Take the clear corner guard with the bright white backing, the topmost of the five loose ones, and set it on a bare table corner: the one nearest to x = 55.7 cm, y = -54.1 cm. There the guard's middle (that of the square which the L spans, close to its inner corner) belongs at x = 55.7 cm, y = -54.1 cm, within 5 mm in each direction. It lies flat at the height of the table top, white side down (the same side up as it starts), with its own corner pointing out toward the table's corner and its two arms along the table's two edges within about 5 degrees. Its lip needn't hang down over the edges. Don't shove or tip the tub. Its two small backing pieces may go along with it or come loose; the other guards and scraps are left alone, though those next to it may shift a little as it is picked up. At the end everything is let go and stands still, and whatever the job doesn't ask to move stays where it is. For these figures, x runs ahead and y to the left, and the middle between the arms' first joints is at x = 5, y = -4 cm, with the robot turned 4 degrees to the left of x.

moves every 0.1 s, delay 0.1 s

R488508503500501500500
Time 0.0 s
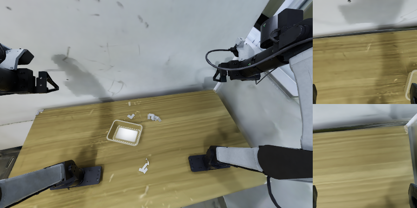C557 R577579339495587548599500511099 L403580317496588547599499510098

R475516506501503499500
R477514504501504499500
R478512501502507499493
R477511502504509499493
R470515503504509499500
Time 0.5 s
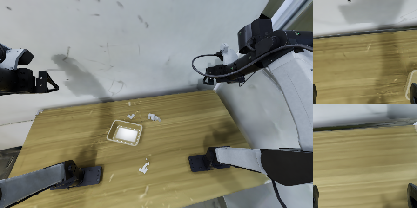C557 R568587341495588547599499513094 L403580317496588547599499510098

R480511502503509499500
R481512502503510499490
R477514503504510499490
R470519503504510499495
R480514503503509499500
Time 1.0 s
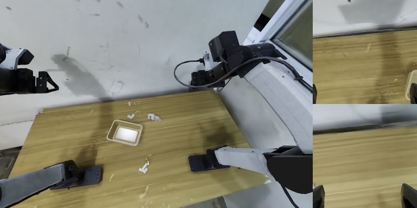C557 R555594342498587549600497509083 L403580317496588547599499510098

R481516503503510498491
R477519504503510498491
R470524503503510498495
R480519503503509499500
R480519501503510499490
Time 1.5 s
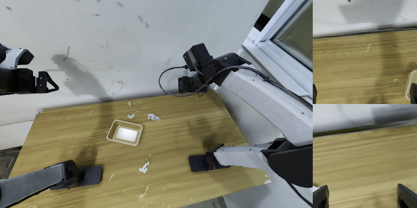C557 R543603342503587549600494504073 L403580317496588547599499510098

R477519501504510499491
R470524500504509498500
R479519500503508498500
R480518500504509499490
R477519500505509499490
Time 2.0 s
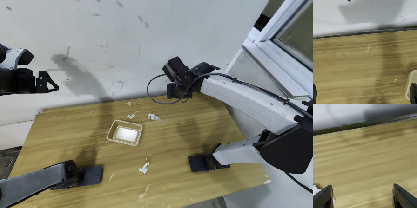C557 R532612341508586550600492499062 L403580317496588547599499510098

R471525497504509499495
R479521497504508499500
R480519497505508499500
R477519496505508499500
R471525495505508499500
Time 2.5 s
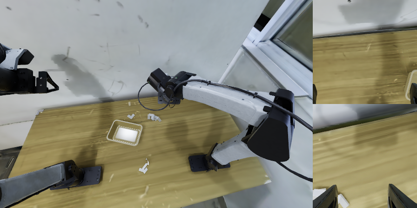C557 R522621339512585550599489494055 L403580317496588547599499510098

R477518497505508500500
R477514497506508501500
R473513497507508502500
R467517496507508502500
R472511499507507502500
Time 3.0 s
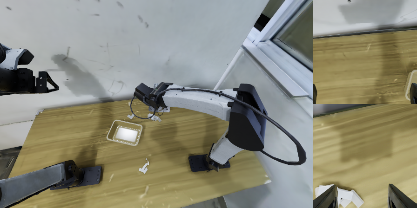C557 R513633335519585549598484489055 L403580317496588547599499510098

R475507500508506503500
R477503501508505504500
R477504500507504504500
R479504500506503504500
R482502501506503503500
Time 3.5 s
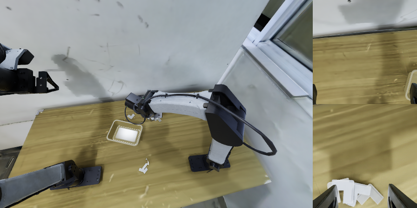C557 R506641331522584550597484485055 L403580317496588547599499510098

R483499502506502503500
R484498502506502503500
R485498502506502503500
R485498503505502503500
R484499503505502503500
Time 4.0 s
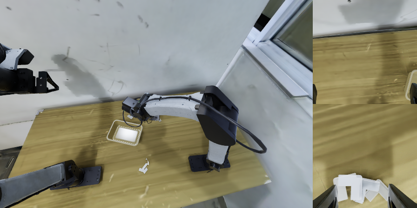C557 R503643330522584550597484484055 L403580317496588547599499510098

R486497503505501503500
R488496503505501503500
R489494504505501503500
R490494505505501503500
R490494505505501503500
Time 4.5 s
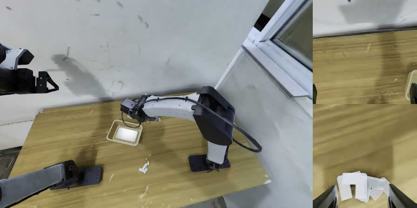C557 R502645329522584550597484483055 L403580317496588547599499510098

R491494505505501502500
R493495504504501502500
R496497503503501501500
R498498502
hold
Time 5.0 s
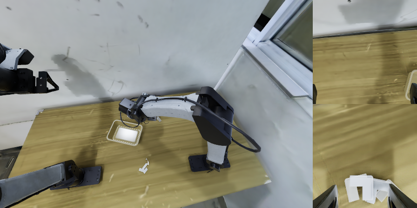C557 R500643331521582553597487482055 L403580317496588547599499510098

hold
hold
hold
R502508502
R504515504500501500500
R507518504
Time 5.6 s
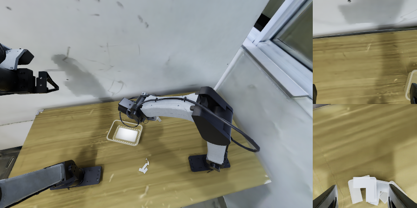C557 R498643332519582555598490481055 L403580317496588547599499510098

R512521502498502496500
R514521500498501496500
R513519500498501496500
R514517500498501496500
R514517501498501496500
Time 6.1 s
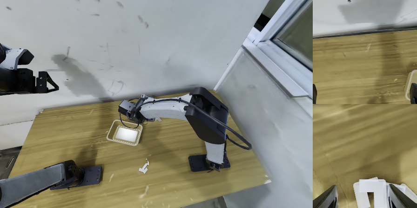C557 R497648332518581555598491481055 L403580317496588547599499510098

R514517501498501496500
R515517501498501496500
R515515501498501496500
R515512500498501496500
R514509500498501496500
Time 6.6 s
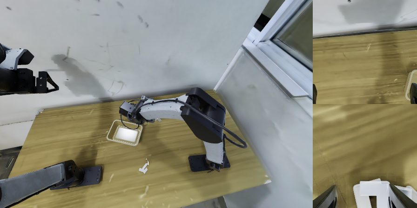C557 R497651332519581555598491481055 L403580317496588547599499510098

R514508500498501497500
R513508500498501497500
R514508500498501496500
R510505500498501497500
R506503500
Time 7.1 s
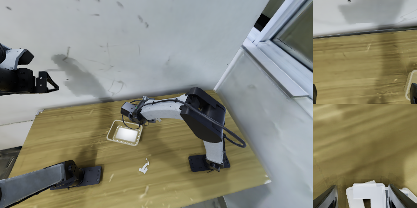C557 R499653333520582554597489480055 L403580317496588547599499510098

R504502499
R503502499
R502502499
hold
hold
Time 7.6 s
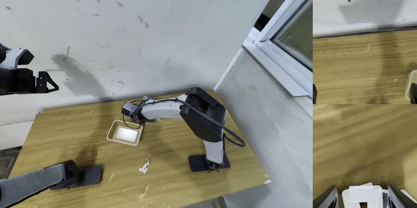C557 R500653333521582554597488480055 L403580317496588547599499510098

hold
hold
R501501499
R502501498
R502501498
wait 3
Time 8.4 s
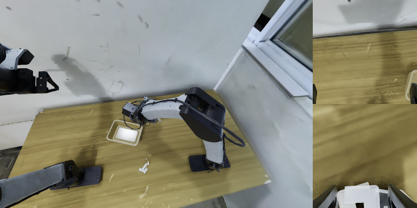C557 R501654332522582553597487480055 L403580317496588547599499510098

R500499499500500501495
R500499500500500501495
R500499499500500501492
R500499499500500501492
R501499499500500500492
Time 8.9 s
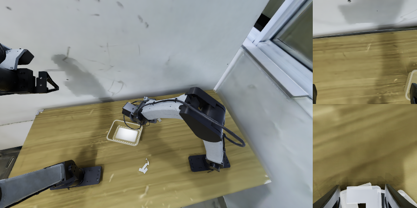C557 R501654332522582553597487480048 L403580317496588547599499510098

R501499499500500500492
R500499499500500500492
R500499499500500500492
R498499500500500501492
R498499500500500501492
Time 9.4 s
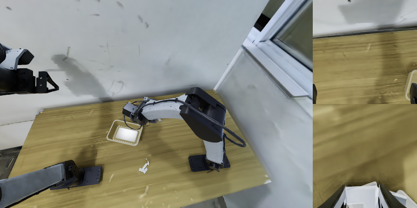C557 R501654332522582554597487480035 L403580317496588547599499510098

R499499500500500501495
R499499500500500501495
R499495500500500500506
R499492500
R497474501
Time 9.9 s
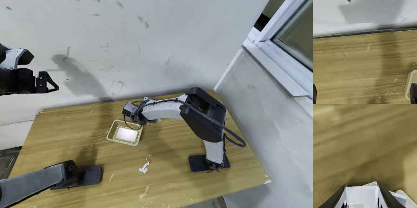C557 R502654332522582553597487480034 L403580317496588547599499510098

R496457501
R488459506503500506500
R482466510505500509500
R486480508504500507500
R489487507503500504500
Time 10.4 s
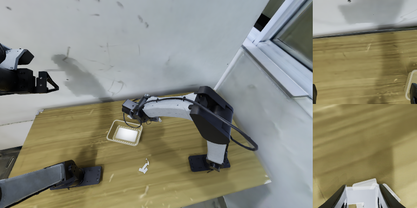C557 R503647331524582551597484480034 L403580317496588547599499510098

R489487507503500504500
R489487507503500504500
R492489506503500503500
R496492504
R498495503
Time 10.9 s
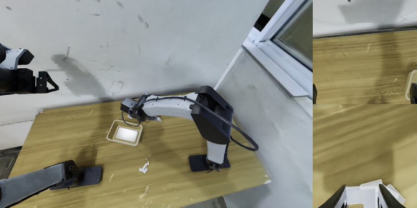C557 R501645332522582552597487480034 L403580317496588547599499510098

R499495502
R500496502
R500497501
R500498501
hold
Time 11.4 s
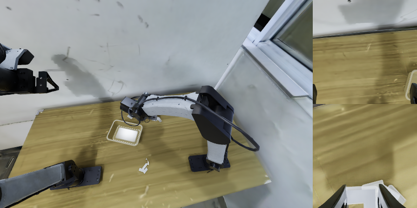C557 R501644332521582553597488480034 L403580317496588547599499510098

hold
hold
hold
R509493510
R519487519
R519488518
